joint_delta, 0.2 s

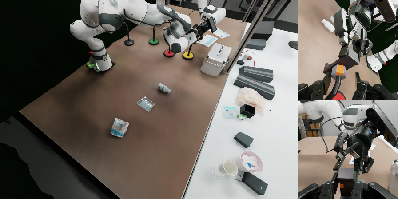R joints -21 48 55 -103 65 142 -129, 596 -58 232, 1 97 -25, 100 -1 0, 31. L joints 7 76 -66 -66 -7 120 43, 590 -16 212, -40 -85 -36, -67 0 75, 49. Camera 816 -1084 765, -29 49 -82, 85 52 1

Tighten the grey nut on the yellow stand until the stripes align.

R504503499501498499502469 L487514501525503496498499
